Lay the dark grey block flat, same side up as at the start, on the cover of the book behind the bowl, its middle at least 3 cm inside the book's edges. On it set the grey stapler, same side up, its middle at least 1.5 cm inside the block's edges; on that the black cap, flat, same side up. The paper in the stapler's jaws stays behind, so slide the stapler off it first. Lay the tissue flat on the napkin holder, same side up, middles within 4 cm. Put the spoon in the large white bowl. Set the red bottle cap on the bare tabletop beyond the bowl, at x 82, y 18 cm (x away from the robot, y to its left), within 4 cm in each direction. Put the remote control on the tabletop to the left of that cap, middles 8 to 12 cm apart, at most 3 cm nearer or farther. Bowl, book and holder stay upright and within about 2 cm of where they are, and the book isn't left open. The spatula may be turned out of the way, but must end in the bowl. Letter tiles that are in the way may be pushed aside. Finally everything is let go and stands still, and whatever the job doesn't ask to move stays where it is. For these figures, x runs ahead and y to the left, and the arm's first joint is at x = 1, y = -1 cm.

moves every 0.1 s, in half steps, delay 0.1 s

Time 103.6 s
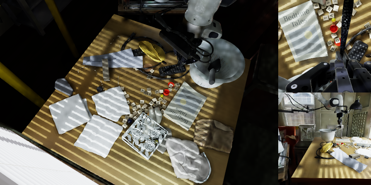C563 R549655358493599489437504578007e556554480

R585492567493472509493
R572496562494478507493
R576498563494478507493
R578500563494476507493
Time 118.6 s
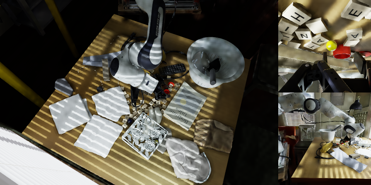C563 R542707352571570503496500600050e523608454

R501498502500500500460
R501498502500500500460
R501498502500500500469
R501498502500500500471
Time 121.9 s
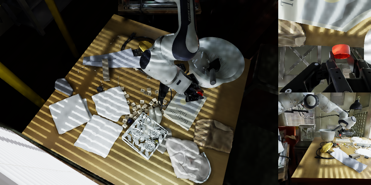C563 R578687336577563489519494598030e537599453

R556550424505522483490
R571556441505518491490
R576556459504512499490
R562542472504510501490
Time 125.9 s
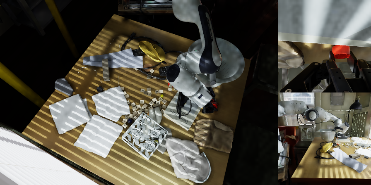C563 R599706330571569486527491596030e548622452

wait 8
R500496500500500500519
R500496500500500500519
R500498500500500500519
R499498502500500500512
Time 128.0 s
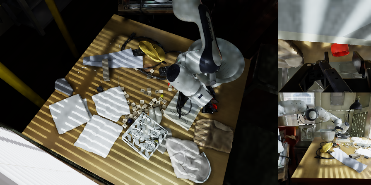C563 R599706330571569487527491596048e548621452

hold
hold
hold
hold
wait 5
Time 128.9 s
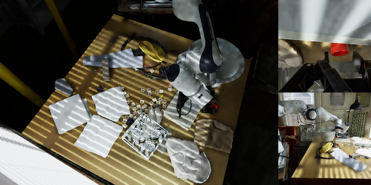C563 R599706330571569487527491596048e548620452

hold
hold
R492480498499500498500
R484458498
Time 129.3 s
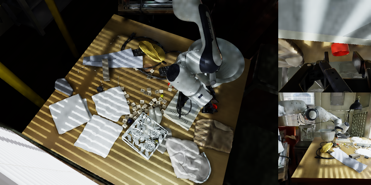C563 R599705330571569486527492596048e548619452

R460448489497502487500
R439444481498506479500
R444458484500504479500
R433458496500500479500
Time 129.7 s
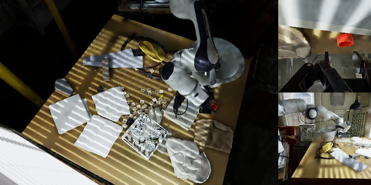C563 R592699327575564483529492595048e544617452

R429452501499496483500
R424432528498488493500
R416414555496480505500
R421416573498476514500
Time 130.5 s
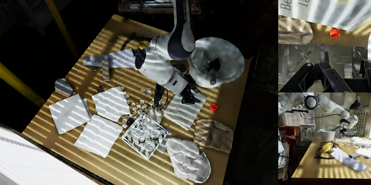C563 R569682335574566489517498599048e533596454

R431488574504480522505
R418490577503478526500
R433488562505484520500
R431490562504484522506
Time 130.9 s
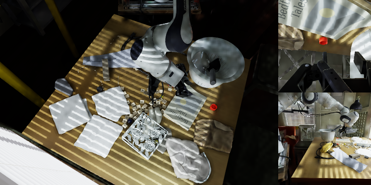C563 R560681343568574495508499600053e533587457

R426496562504482524506
R417500568503480528505
R435500554502486521500
R441502562502484523506
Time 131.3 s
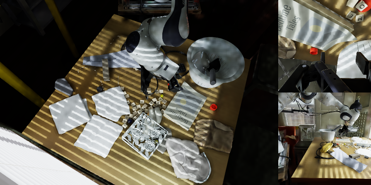C563 R550681351559580500500500600059e532581459

R445510572500482529506
R446514574499482533505
R458520582499482535506
R471522589499480535506
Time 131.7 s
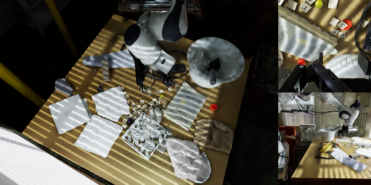C563 R542684360549587504491500600066e534574463

R480522592497482534500
R486512571497488526500
R493508562498490522505
R493506554497492518505
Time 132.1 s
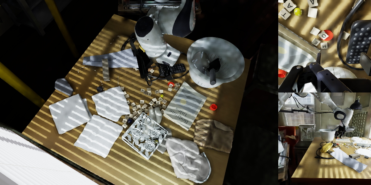C563 R542689371537593507482499598072e539567467

R491506547497492518500
R491504539498494516500
R491500531498496514500
R491498524499496512500
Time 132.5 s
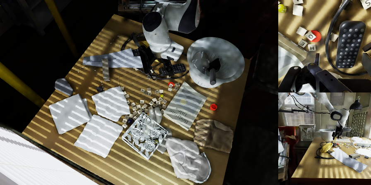C563 R543692378531595508478499598076e541563470

R491496518497498512500
R490496514497498512500
R490494512497498510500
R490494512497498510500
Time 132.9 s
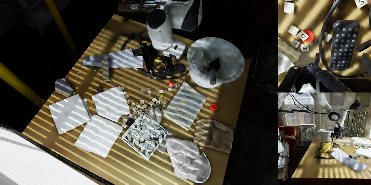C563 R543694382527596508476499597076e543561472

R488492507498498508500
R487490501498500508500
R487488494498500506500
R486486492498502506500
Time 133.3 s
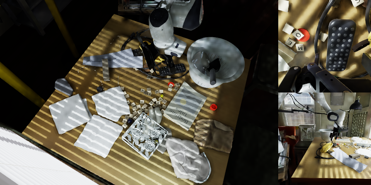C563 R544694384526596508475498597076e543560472

R486486490
R486488490
R490490491
R496492493
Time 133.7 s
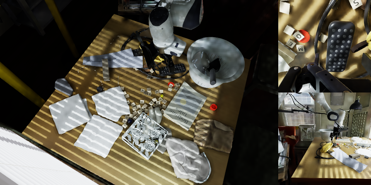C563 R542693383524597508475499597076e544559473

R499496496
hold
hold
hold
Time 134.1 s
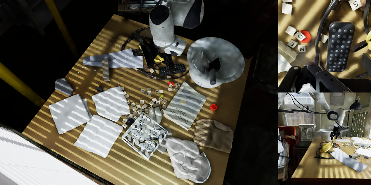C563 R542692383524597507475499597076e544559473

hold
hold
hold
hold
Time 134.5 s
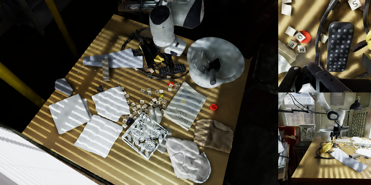C563 R542692383523597507476498597076e544559473

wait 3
R517526505501500498500
R530544511500502494500
R536552512500504494500
R536560514500504494500
R532556513500504494500
R526548509498504493500
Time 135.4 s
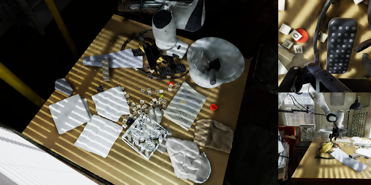C563 R546699385524597508477498597076e545561471

R521534506498504493500
R515530504498502493500
R513526504498502493500
R512528501497500495500
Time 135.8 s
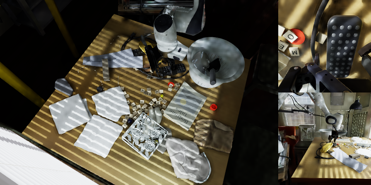C563 R548703385525596508478498598076e546563470

R512528501497500495500
R510524501497500495500
R509524505498500493500
R507524506498500493500
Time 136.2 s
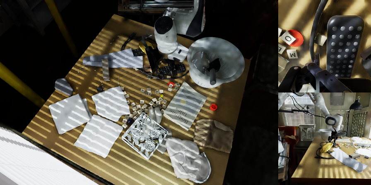C563 R549706386525596508479497598076e546564469

R507520504497498495500
R505516504495498495500
R506512502495498495500
R506510502496498493500
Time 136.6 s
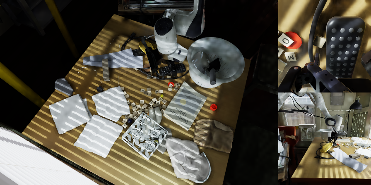C563 R549707386525597508479498598076e546565468

R507508504498498493500
R505508504498498493500
R503508503497498495500
R501506502
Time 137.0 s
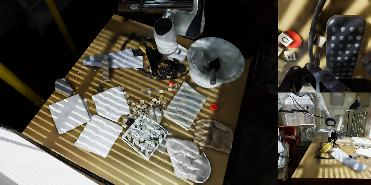C563 R550708386527596507479499598076e546565468

hold
hold
hold
hold
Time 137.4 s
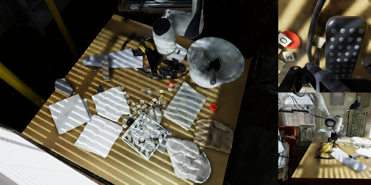C563 R550709387528596507478500598076e545565468

hold
R501498498500500500460
R501498498500500500460
R501498498500500500460
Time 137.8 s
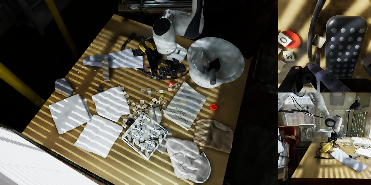C563 R550709387528596507478500598064e545565468

R501498498500500500460
R500498500500500500460
R500498500500500500460
R500498500500500500460
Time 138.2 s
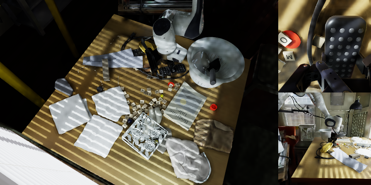C563 R550709386528596507478500598056e545565468

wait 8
R499480489
R498462479
R493446457
R490438441
R474420439504514501490
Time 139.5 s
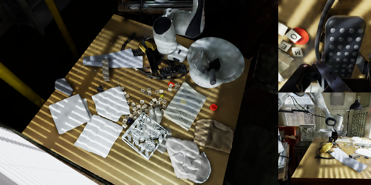C563 R550703381529596504477502597056e545564469

R460410443506526502490
R444392455508540502490
R437380466508548502490
R435370473508554500490
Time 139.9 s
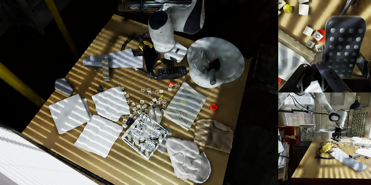C563 R543689372529596499493503600056e543562471

R438368478508556500490
R457374482508558500490
R474382482509558498490
R506396485509558498490
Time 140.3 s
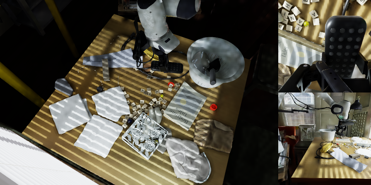C563 R535670367529595491521503598056e542555477

R532408488509558498490
R562428493507554498490
R580444497507550498490
R576462503504544499490
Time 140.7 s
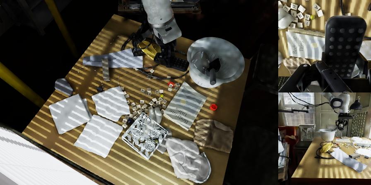C563 R542657363529594485546500589056e544551482

R577472505504540501490
R578478509504540501490
R583478509502540501490
R561484511501532502490
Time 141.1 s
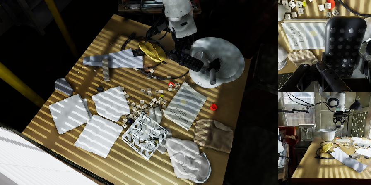C563 R555653361528594480561498579056e548549485

R561482511501532502490
R564480510502534501490
R573478508502536501490
R560482508501530502490
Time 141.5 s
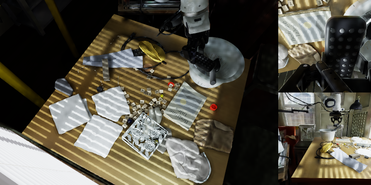C563 R567650361527593476572497569056e552547488

R562482507501530502490
R565480506501532502490
R574478504502536501490
R559482504501530502490
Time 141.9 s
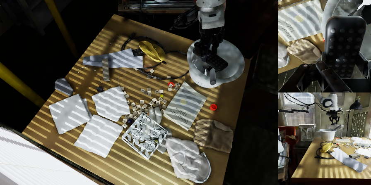C563 R578647360525593472581496558056e555546490

R564486501499532502490
R566488496499534502490
R575490492500538500490
R556494493501530502490
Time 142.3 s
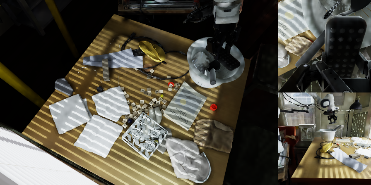C563 R590644361522592469589494546056e559546491

R561500484501532502490
R563504474499536502490
R572508464499538504490
R583516457499540504490
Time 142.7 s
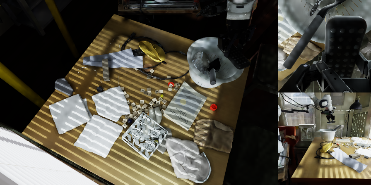C563 R600643361519592467594492532056e564548492

R588522452499542504490
R585524449499542504490
R582530444498542506490
R583534442498542506490e573574456
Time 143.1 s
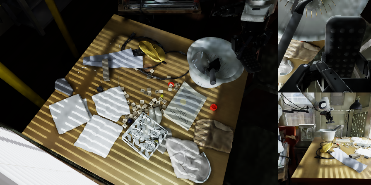C563 R613646357515592465599489513056e572553489

R578534443500540506490e571580453
R580536444500542506490
R583538442501542504490
R582536444500542506490
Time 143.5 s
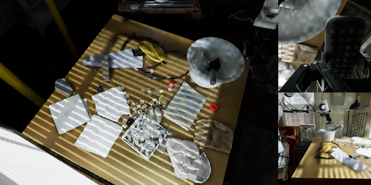C563 R625650352509593463599488494056e580562484

R582544446500540508490
R583550448500540508490
R583556448498540508490
R561544459497530510490
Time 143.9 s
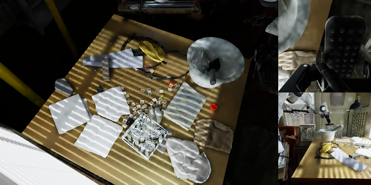C563 R636656347503594465596487475056e587574479

R553556467495526509490
R546568478496524507490
R546582484498526508490
R537568486498520508490
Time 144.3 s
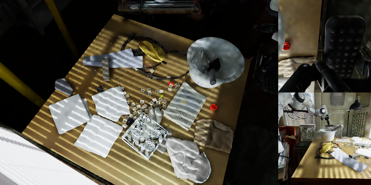C563 R643665345499594465592488464056e592586475

R531574492496516507490
R524580496496514505490
R518590503496514505490
R516574500496512505490
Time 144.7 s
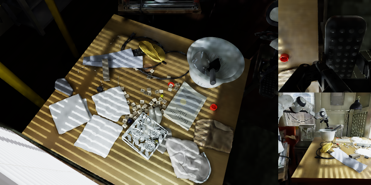C563 R646677346495594466590489458056e594596473

R518576501495512505490
R520580502495512505490
R520590503493512502490
R518574501493510502490
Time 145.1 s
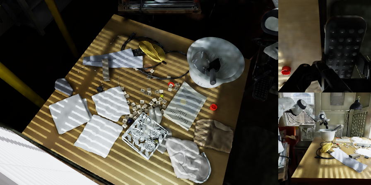C563 R647688347493594467588490453056e595602472

R496572491493510502490
R476566481495512503490
R469554477495512503490
R453548466495514503490
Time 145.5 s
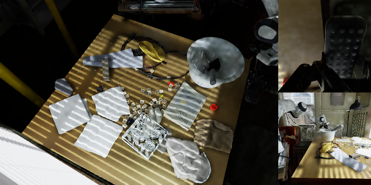C563 R643698347490594467586491449056e594608471

R445542460494514500490
R460530466494510500490
R461524468494510500490
R466516472496508501490
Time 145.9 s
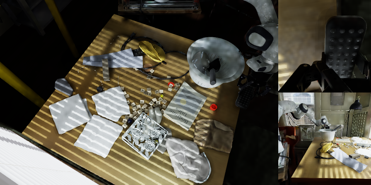C563 R633703342488594467583491444056e591611468

R472514475496508501490
R475512477496508501490
R479512480496506501490
R484512483496506501490
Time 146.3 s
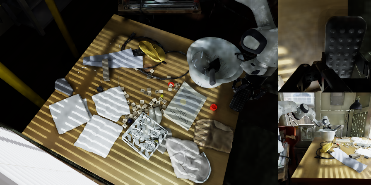C563 R627704339487594467581490442056e589612467

R488512484495506503490
R491512487495504503490
R493512488
R495514488498504501490
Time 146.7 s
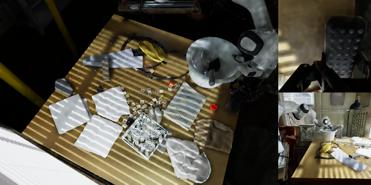C563 R624704338487594467580490440056e588612466

R493514488
R495514488
R500512492
R505512495
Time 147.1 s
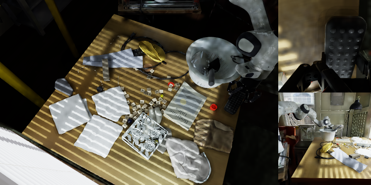C563 R622705336487594467579490439056e587613465

R507510498
R507510498
R507510498
R507510498
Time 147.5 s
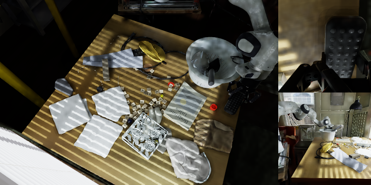C563 R623705336487593467579490439056e587614465

R502506499
hold
hold
hold
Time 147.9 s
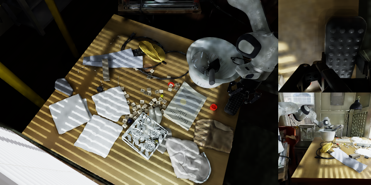C563 R623707336486593466579490439056e587616465

hold
hold
hold
R499498502500500500514
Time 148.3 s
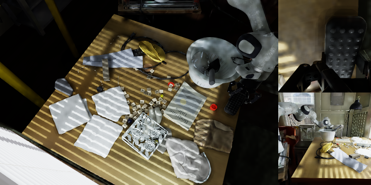C563 R623706336486593466579490439056e587616465

R499498502500500500514
R499498502500500500514
R499498502500500500509
hold
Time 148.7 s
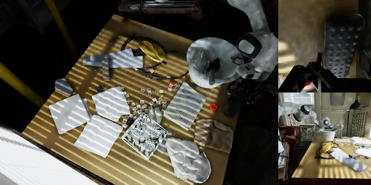C563 R623706336486593466579490439070e587616465

hold
hold
hold
hold
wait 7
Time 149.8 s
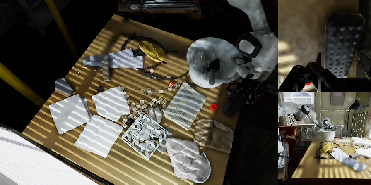C563 R623706336486593466579490439070e587616465

hold
hold
hold
hold
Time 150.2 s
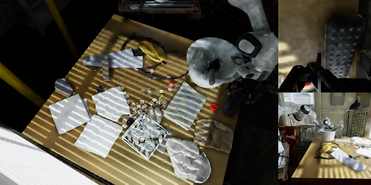C563 R623706336486593466579490439070e588615465

R516490511
R531480523
R549470534
R558462539500498500500
R566458537499494502500
